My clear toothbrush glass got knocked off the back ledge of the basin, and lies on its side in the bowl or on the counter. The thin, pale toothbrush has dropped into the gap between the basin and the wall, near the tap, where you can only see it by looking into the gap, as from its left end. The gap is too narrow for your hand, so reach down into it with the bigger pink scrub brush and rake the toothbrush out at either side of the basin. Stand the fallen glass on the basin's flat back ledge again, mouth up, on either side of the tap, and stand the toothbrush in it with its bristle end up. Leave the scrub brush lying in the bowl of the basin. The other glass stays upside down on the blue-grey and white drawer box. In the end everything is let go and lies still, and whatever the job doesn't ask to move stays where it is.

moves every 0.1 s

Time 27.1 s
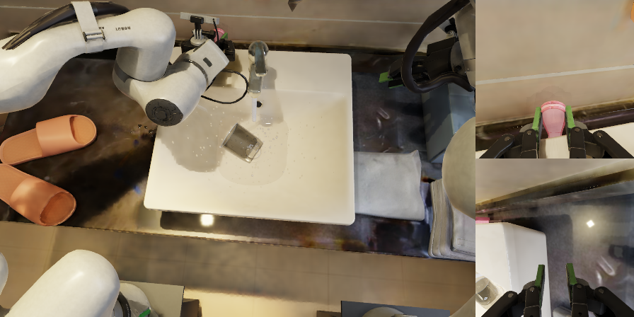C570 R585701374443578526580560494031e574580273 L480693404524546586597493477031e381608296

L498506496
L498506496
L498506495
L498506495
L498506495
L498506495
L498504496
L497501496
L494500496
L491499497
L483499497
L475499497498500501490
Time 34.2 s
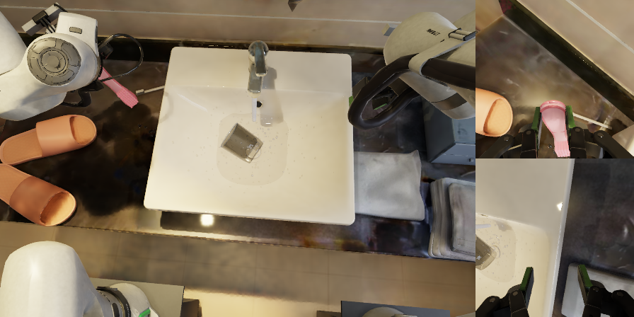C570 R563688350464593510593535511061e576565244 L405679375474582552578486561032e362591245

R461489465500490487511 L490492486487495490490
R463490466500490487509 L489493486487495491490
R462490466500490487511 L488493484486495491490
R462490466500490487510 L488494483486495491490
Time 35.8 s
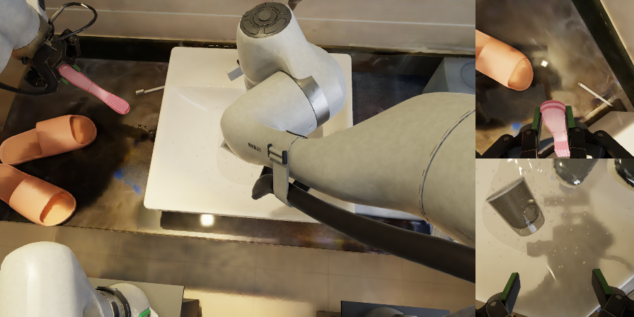C570 R514684332512599497582492556091e563566243 L398674365492598520561488578032e358596241

R457513506494486488500 L499500498
R455513506494485487500
R457513506494486488500
R461512506495486489500
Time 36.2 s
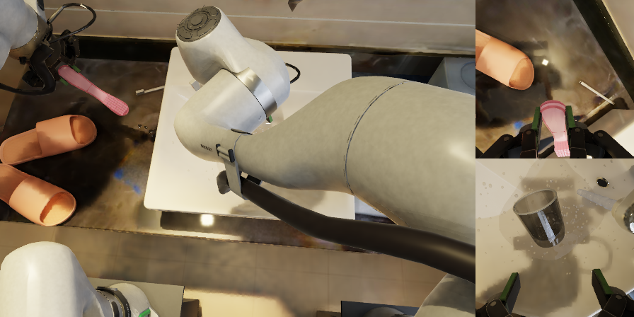C570 R500687332523597494573487567091e553571251 L398674365493598520562489577032e357596241

R469510506496489491500
R478513505496489491500
R486514504496490492500
R490515503496490493500
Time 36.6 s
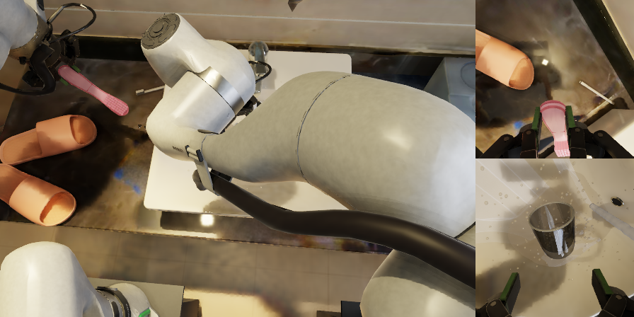C570 R494691333529595494566485573091e546576257 L398674365493598520562489577032e357596241

R493514502497491494500
R494512501497492494500
R495510500497492494500
R494509500497493495500
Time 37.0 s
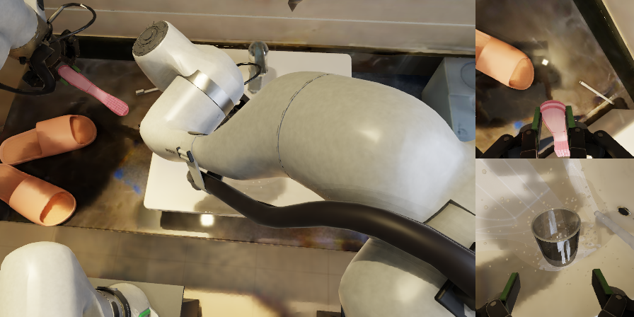C570 R492694334533594493562484577091e543578260 L398674365493598520562489577032e357596241

R494509500497493495500
R495508499498493495500
R496505499498494496500
R498503499499495497500
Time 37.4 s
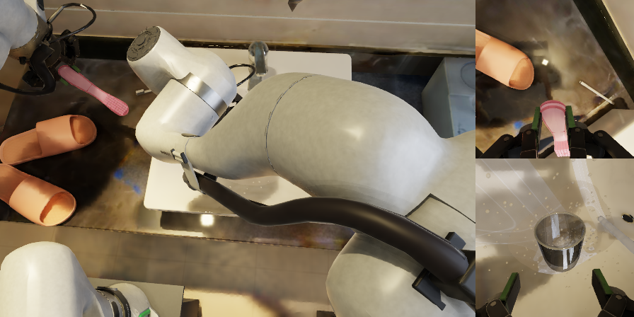C570 R491697334535593493559483579091e541580261 L398674365493598520562489577032e357596241

R499500499499496497500
R500500499499496497500
R500500498499496497500
R499500498499497498500
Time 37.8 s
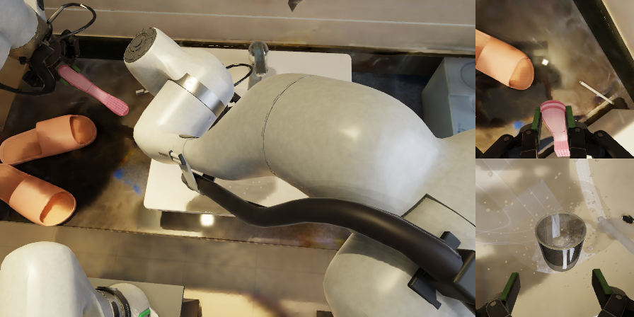C570 R490697334537593494557483580091e540581261 L398674365493598520562489577032e357596241

hold
hold
R502500502
R502500502
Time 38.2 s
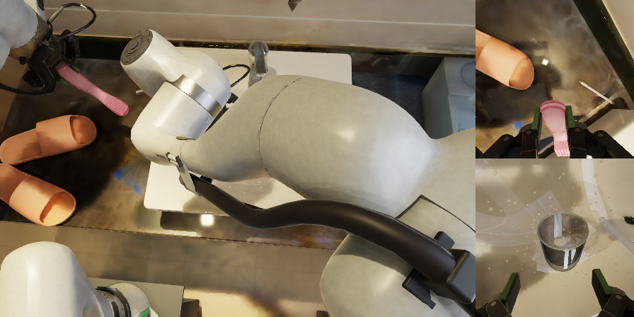C570 R490697334538592494556483581091e540581261 L398674365493598520562489577032e357596241

hold
hold
hold
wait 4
R504514504503502497500
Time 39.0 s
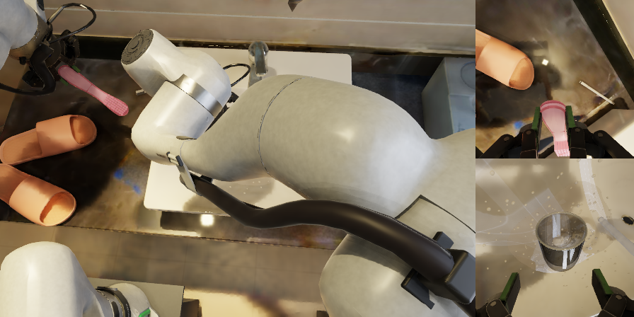C570 R491697334538592494555482581091e539582262 L398674365493598520562489578032e357596241

R507528507506503494500
R506527507506503494500
R505532507506502496500
R506532508506502497500
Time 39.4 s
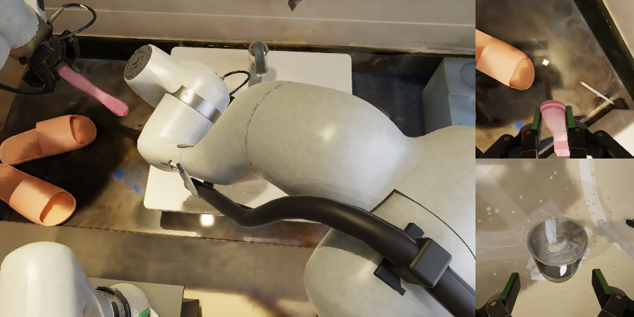C570 R493704335544590496555476580091e537584263 L398674365493598520562489578032e357596241

R507529508505502499500
R509527506504502500500
R508522503503502501500
R507517501503501502500
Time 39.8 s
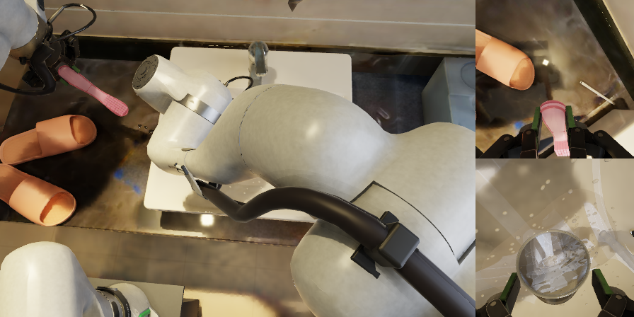C570 R496712337546589498555474579091e534587266 L398674365493598520562489578032e357596241

R504511500503501502494
R502507499502501502494
R501504498502501502495
R500504498502501502500
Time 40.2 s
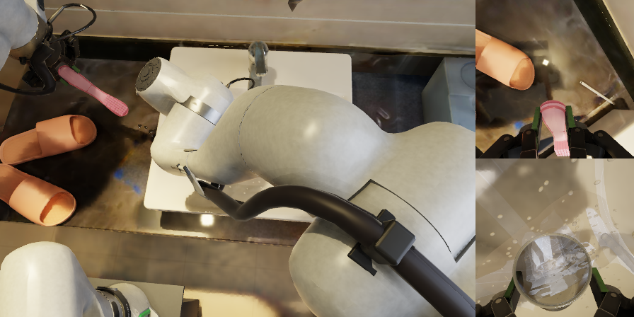C570 R497713338546589498555473579085e534588266 L398674365493598520562489578032e357596241

R500504498502501502500
R500504498502501502500
R501503498
R502501498
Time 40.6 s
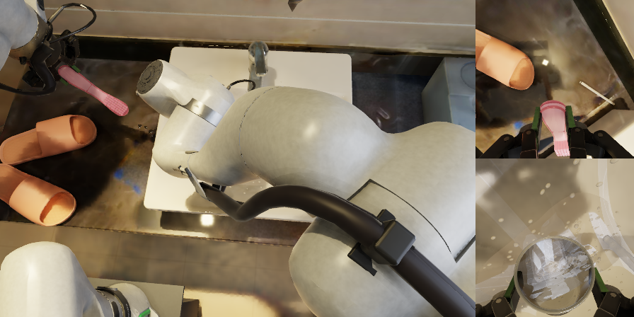C570 R496714337545589499555473579084e534588266 L398674365493598520562489578032e357596241

R502499498
R501497499
R501496499500500501460
R500496499500500501460
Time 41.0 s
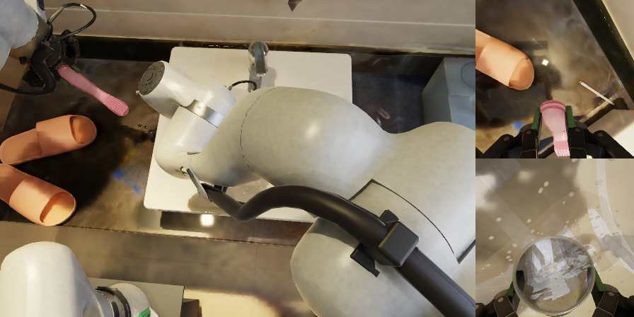C570 R497714337545589499556473578082e535587266 L398674365493598520562489578032e357596241

R500498499500500500460
R500499499500500500460
R499500499500500500460
R499500499500500500460
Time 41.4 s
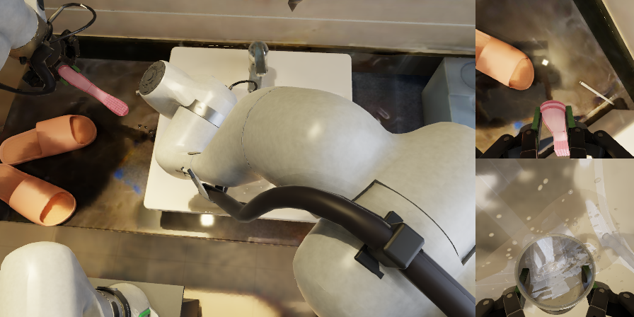C570 R497714337545589499556473578069e535587265 L398674365493598520562489578032e357596241

R499500500500500500460
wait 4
R500487496
R499475492
R500476492
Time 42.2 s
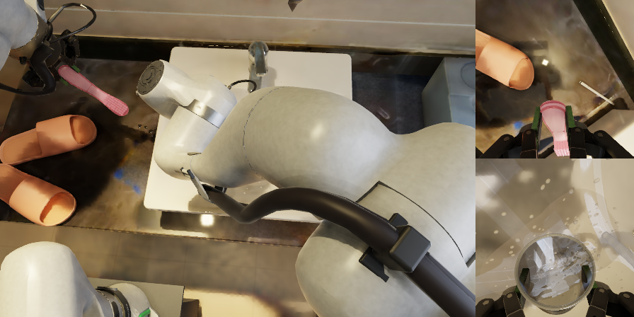C570 R496712337544590500556473578069e536586265 L398674365493598520562489578032e357596241

R502480493
R504487494
R504493495
R504496495
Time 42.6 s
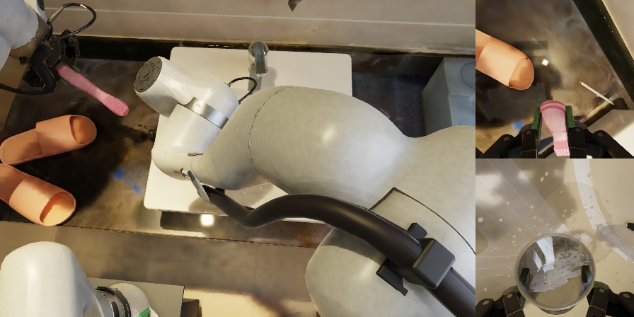C570 R496708336543590501556473578069e537584263 L398674365493598520562489578032e357596241

R503497496
R502497497
R500497498
R499497499
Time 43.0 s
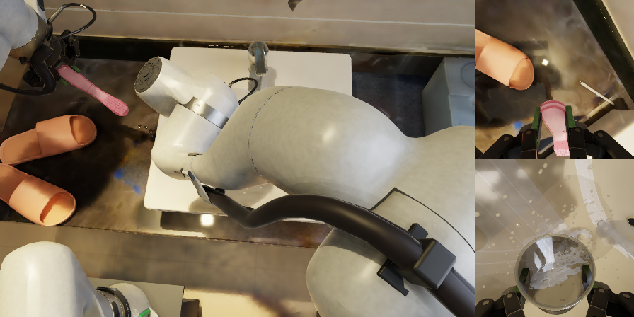C570 R497708335545589500556472578069e537584263 L398674365493598520562489578032e357596241

R498498499
hold
hold
hold
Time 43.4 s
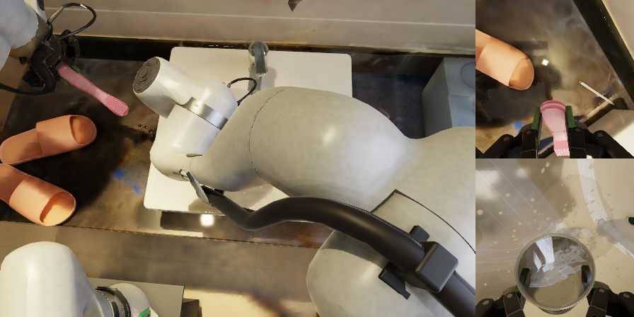C570 R497707335545589500556472578069e538583262 L398674365493598520562489578032e357596241

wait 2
R511492498504499504490
R522483494508497508490
R528479492510496510490
R536472488513495512490
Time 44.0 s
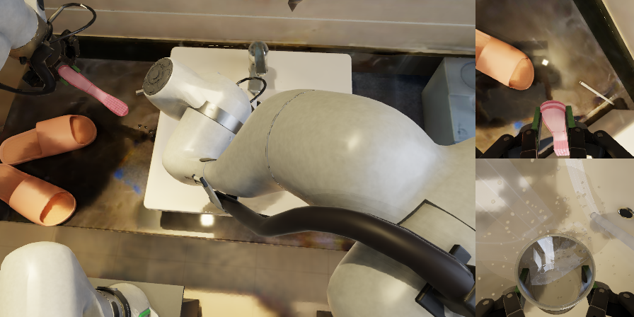C570 R500704335540592505556471578069e543578258 L398674365493598520562489578032e357596241

R540469485515494514490
R537473485514494513490
R537472484513492515490
R536470485513489517490
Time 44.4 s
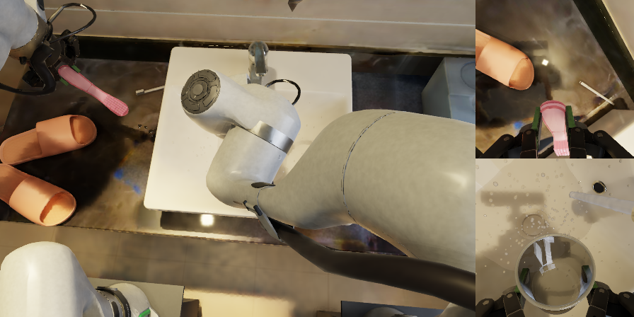C570 R510696332528594518556469576069e557568246 L398674365493598520562489578032e357596241

R531472488511488516490 L514499493499498498490
R526474490508487515490 L528498486497496497490
R520477492506486514490 L540496480496494495490
R512483495505488510490 L535495482496495496490
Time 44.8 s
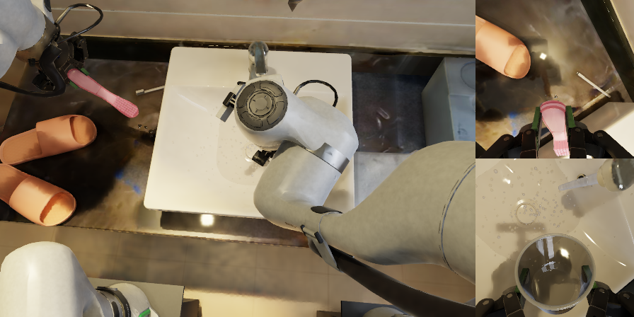C570 R518688330513595527553470579069e570564235 L405674362497598518558487580032e358596241

R508485498503488510490 L535495481496495497490
R504485500502487511490 L535496478495495497490
R503484503502486512490 L540496475494494496490e507491501
R502487503502488510490 L531496479495495497490e506492500
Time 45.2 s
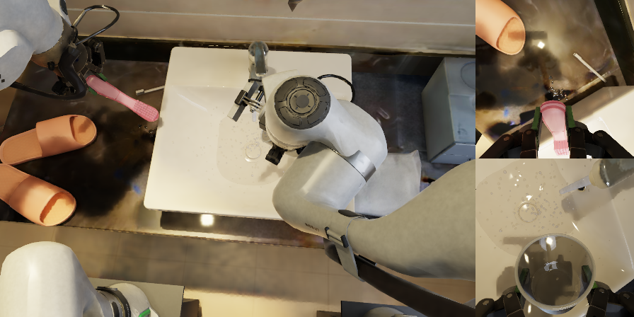C570 R520684331502596528548474584069e576563230 L416673357502599514553487584032e359594242

R502486503502488511490 L532498479495495497490
R500485503502486512490 L535500480495495497490
R500483504502485513490 L541501478495494495490
R500486503502488510490 L534500483496496497490
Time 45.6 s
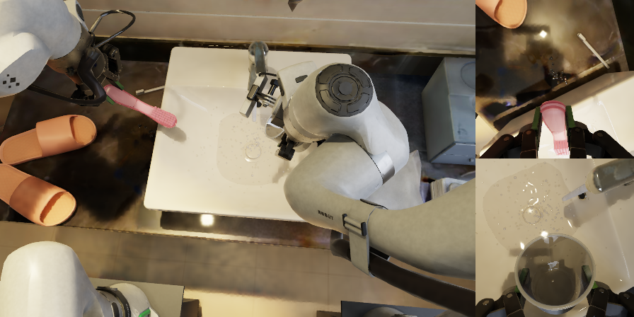C570 R522681332490596527541479589069e581563228 L426674351506599509548490587032e361592244

R500486505503489510490 L535502484497496496490
R500486508503490511490 L538504484497495495490
R501486511504489513490 L543506482496494494490e508492509
R501488510504491510490 L535504485497496496490e508493507
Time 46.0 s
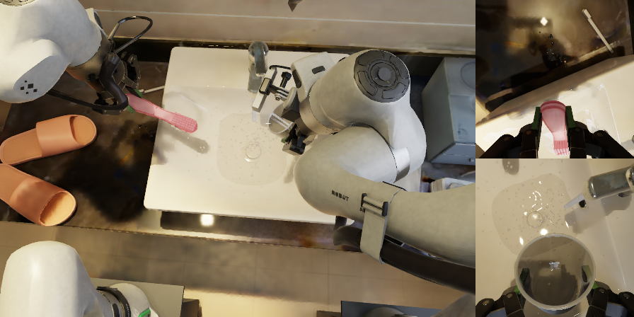C570 R522678333480595525536483592069e586564227 L436676348510599506543490590032e361592246

R502489513505492511490 L535507486497496496490
R502490516505493512490 L537509487496495496490
R504490520505494513490 L543512485496495495490
R504491518505495510490 L534511488497496496490
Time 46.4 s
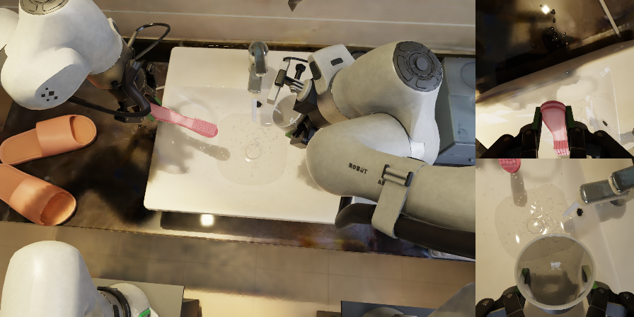C570 R524677336467591524532487594069e591565229 L448679343515599502536492593032e364590250

R505490522506497510490 L534515488496496495490
R504489527506498511490 L535518488496495494490
R506490533507498513490 L540521486495495493490e511495519
R506491529506498510490 L532516488496497495490e510495515
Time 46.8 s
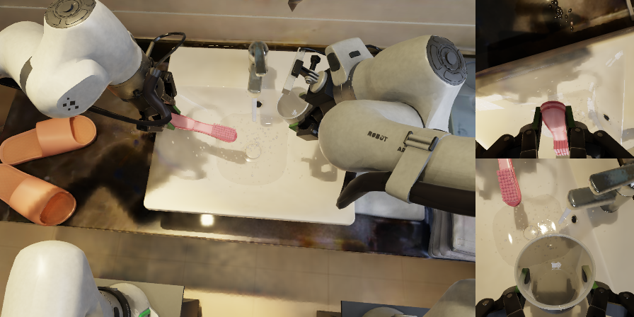C570 R526676340458587524532489594069e595566232 L456684340521598500531494595032e366589254

R508492532507500510490 L532519489496497496490
R508492535507502511490 L532523490497496496490
R509493540507503513490 L537528488496495494490
R508493534507502510490 L530523488497497495490
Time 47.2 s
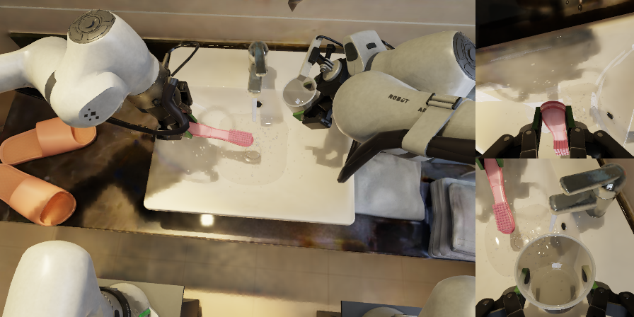C570 R528677348447581526535492593069e600569239 L466691338526596497525496597032e369588261

R510494538507504510490 L531524488496497495490
R511495542507505511490 L533525488496496495490
R513496547508507513490 L537530487495496494490
R511495540507506511490 L531524488496497496490
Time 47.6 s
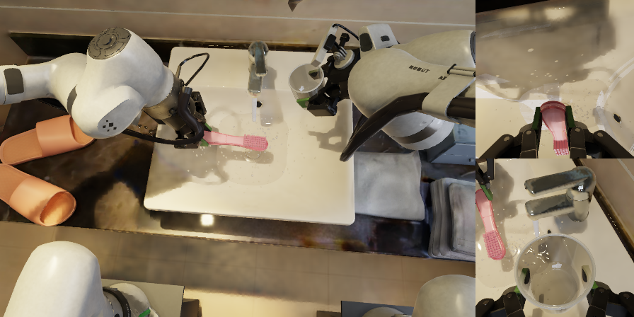C570 R531678357441574531540494591069e607573246 L474699336532594495519499598032e373589268

R512496543507506513490 L524527489497499497490e520497524
R513496548508507515490 L518530491e521496523
R514497551508508515490 L513532492499500499490
R514499551508509516490 L510528491
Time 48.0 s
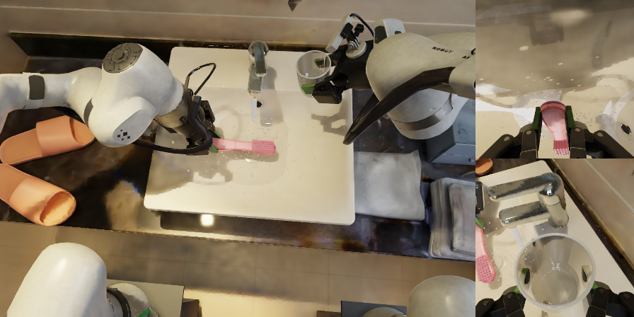C570 R534680366434566536546498589069e617581254 L478708335535593494516501599032e377589274

R514500549507508515490 L508522492
R513500546507508513490 L507516492
R511499540507506510490 L507512493501503501490
R509502532507505506490 L507508493501504502490
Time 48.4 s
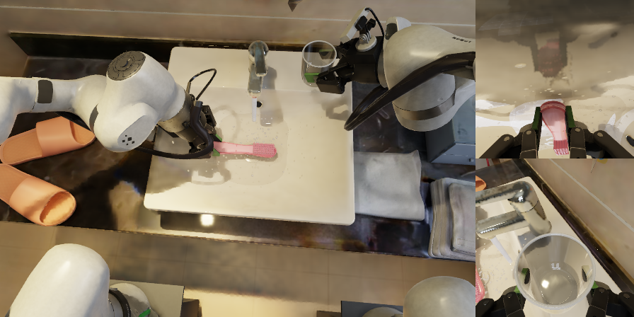C570 R537682374428556541551503586069e627593260 L478712335536593493515501599032e379589277

R507504525507504503490 L507506493501504502490
R507505520506503500490 L506504493501504502490
R507505518506503499490 L506503494501503501490
R508504518506503498490 L506503494501503501490
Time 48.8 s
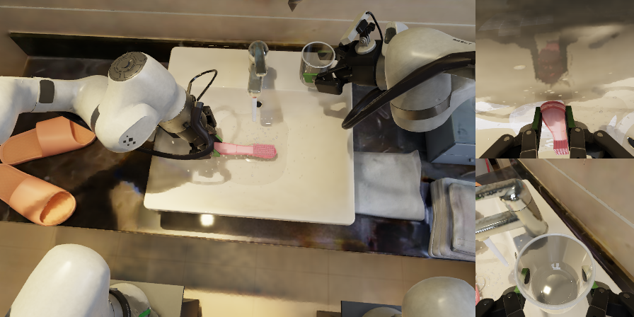C570 R536685376427554542552505585069e630598263 L478712335536593493515501599032e380589277

R509501518506503498490 L506503493501503501490
R509501517506502497490 L506502493501503501490
R510502517506502497490 L505502494
R510502517506502497490 L502501495
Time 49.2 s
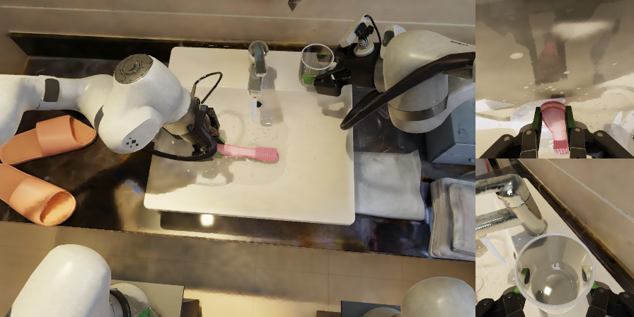C570 R536688376426553542552506585069e631600264 L480713333534594494518500598032e381589278

R510500516506502497490 L500501497
R510499516506502496490 L499501498
R510499515506502496490
R510499515506503496490
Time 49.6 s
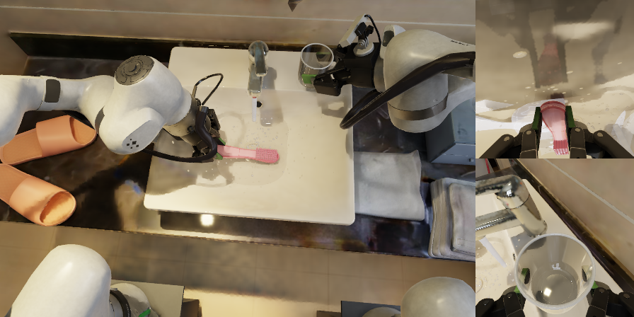C570 R536688377426553542552505585069e631601264 L480713333534594493518500598032e381589279

R511499514506503496490
R508499512505502497490
R505498508503501498490
R503498505
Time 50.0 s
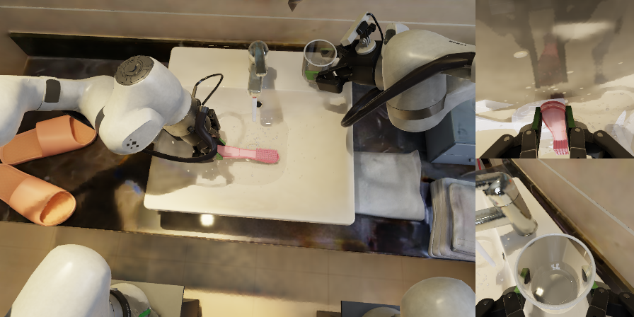C570 R538688380429553546554500584069e631602265 L480713333534594493518500598032e381589279

R501498502
R500498501
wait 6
R500500499 L500500500
R500501499 L500501500
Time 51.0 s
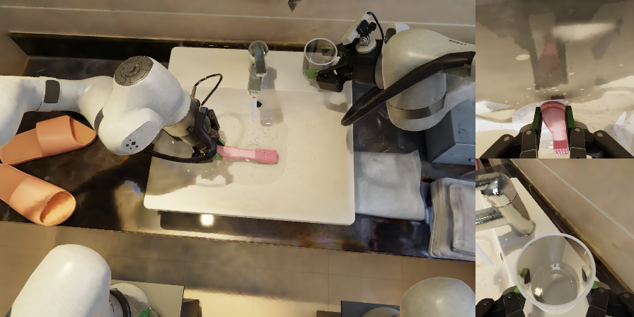C570 R539688380429553546554499584069e631602265 L480713333534594493518500598032e380589278

R500501499500500500522 L500501500500500500522
R500501499500500500522 L500501500500500500522
R500501499500500500522 L500501500500500500522
R500501499500500500515 L500501500500500500515
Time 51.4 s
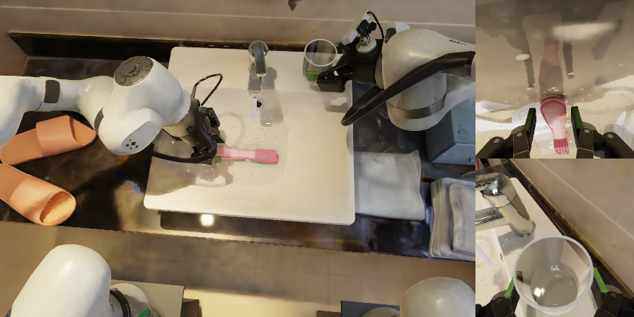C570 R539688380429553546554499584088e631602265 L480713333534594493518500598051e380589278

R499502499500500500506 L500501500500500500506
R499502499
R500502499
R500502499
R500502499
R500502499
R500502498
R500501498
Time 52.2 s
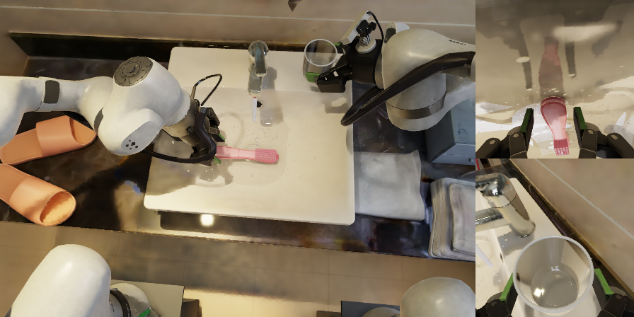C570 R539688380429553546554499584091e631602265 L480714333535594494518500598054e380589278

R500501498
R500501498
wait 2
R514487491 L500478501
R527473483 L500455502
R541463476499498499500 L489445510499498501500
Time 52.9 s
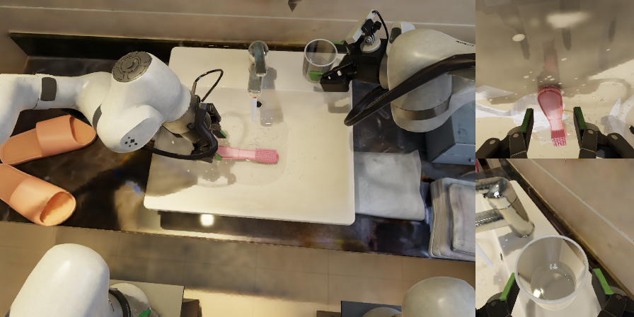C570 R540686380429552548555499584091e632602263 L481710334535594495518499598054e380588277

R549459469498495497500 L476446516498496502500
R549466468496493495500 L466461523497494502492e486493470
R544475468494493493500 L463471527497494501492e490496477
R537482471492492492500 L463478528497495501495
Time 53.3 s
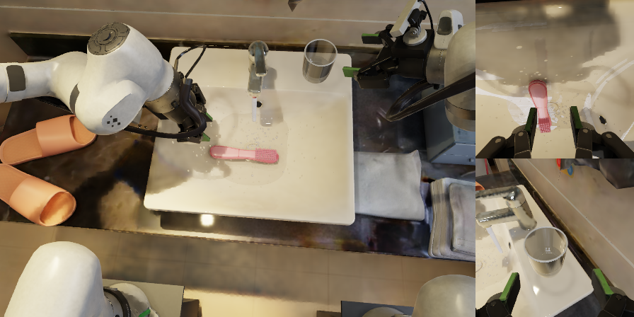C570 R557672373427551545550496587091e634593245 L472697342533594498510498600046e376586267

R533485473492492492500 L463480529497496501496
R533485476492492492500 L464480530497496502500
R535482479492493492500 L464479530497497502500
R537480481492493493500 L464479530497497502500
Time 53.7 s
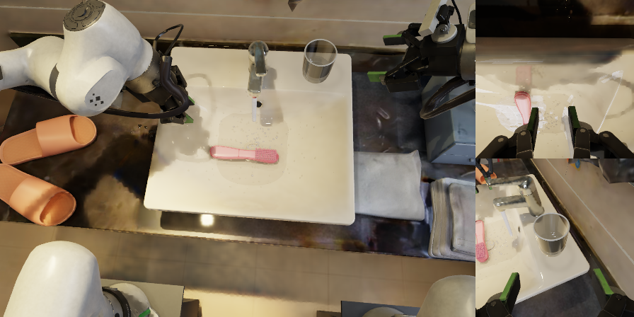C570 R566668368427556538543495590091e631587237 L463694350531595500503499600041e375586265

R537479481492493493500 L463480530497496502500e504494495
R537479481492493493500 L462481530497496501500e506494496
R525485485493495494500 L460484530497496502492
R513491490494497496500 L459487530497496503492
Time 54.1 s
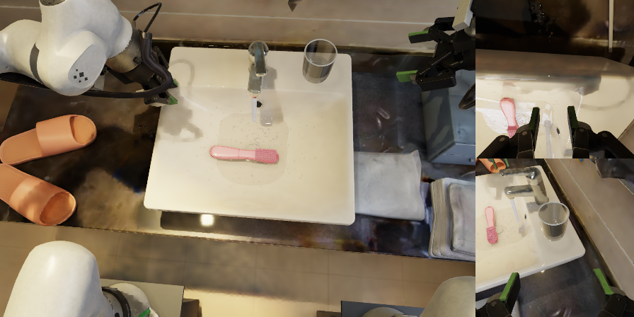C570 R577662364427561532536495593091e628583231 L452689361530595503496498600036e375585265

R503496493494498497500 L462489527497496503494
R499498494494499498500 L464495527497496502500
R499498495495499498500 L466502528496496502500
R499498496495500499500 L472504523496497502500e510499514
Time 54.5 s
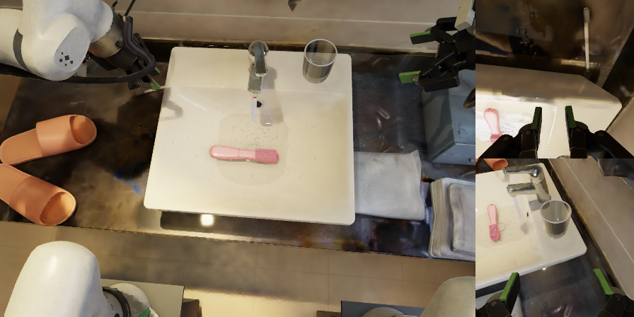C570 R577661363428562530535497594091e627582230 L441689370527596506488497599033e376585266

R500498497496500499500 L474512522496497502500e511501517
R500498498497500499500 L475518521496496502500
L477519519496496502500
L479525519497496501500
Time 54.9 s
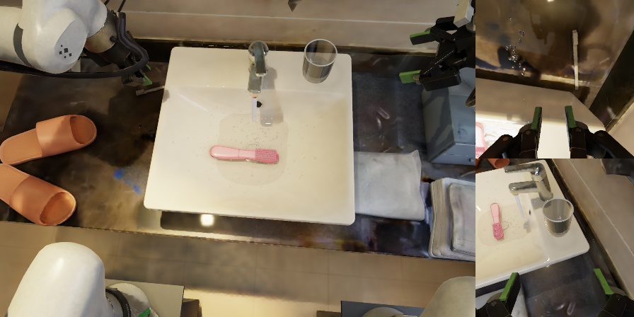C570 R577661362429564527535499594091e625581231 L435694376524597505483499599033e377586271

L481530519498495501500
L482533518499495501500
L488526513499496500500
L491523511498496499500e501511516
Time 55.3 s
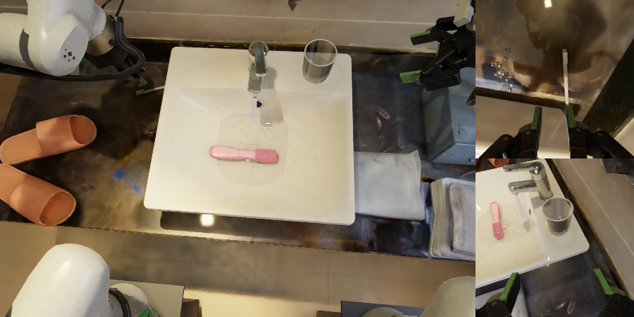C570 R578661362429565527535499594091e625581231 L429703381521598506479498598033e379589276

L493522510498496499500e500512515
L494522510498496499500
L496520508498497499500
L497518507498497498500
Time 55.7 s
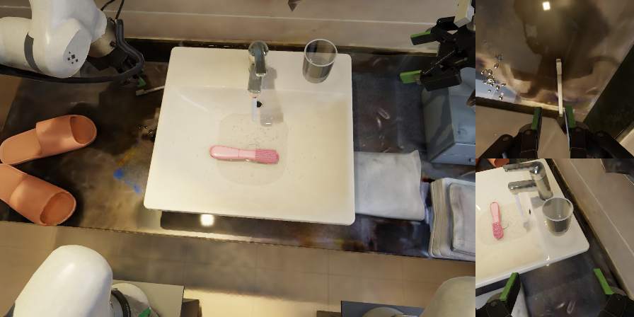C570 R578661362429565527535499594091e625581231 L426708383519598507475498597033e380590279

L498517506498498498500
L498516505498498498500
L498516504498498498500
L499516504498498498500
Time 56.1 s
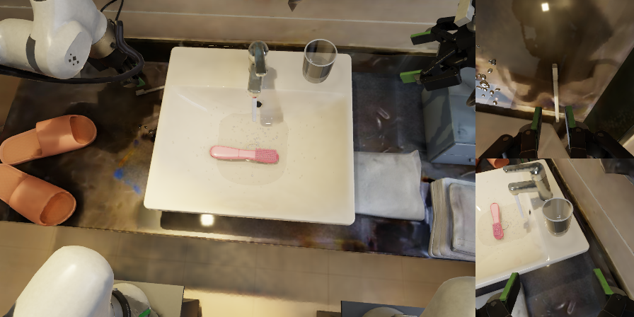C570 R578661362429565527535499594091e625581231 L425711385519598508474497597033e380591281

L499516504497498498500
L500514502497498498500
L502512502497499498500
L502510500498499498500
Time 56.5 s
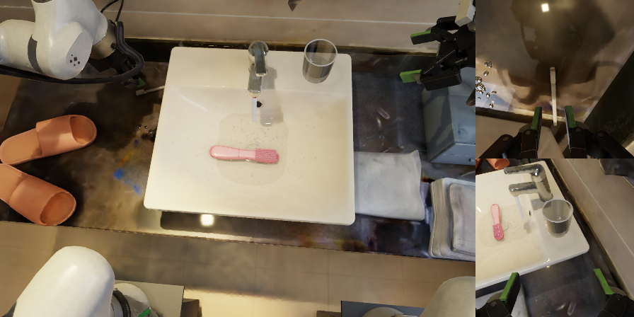C570 R578661362428564528535500594091e626581231 L424712386519598508473497596033e380593282

L502509500498499498500
L502508499498499497500
L502509499497499497500
L502508499498500498500
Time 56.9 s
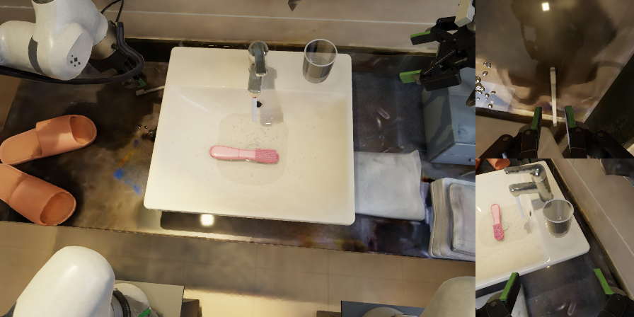C570 R577661362428564527535499594091e626581231 L424713386520598508472498596033e379593282

L501506499
L501503499
hold
L499498499
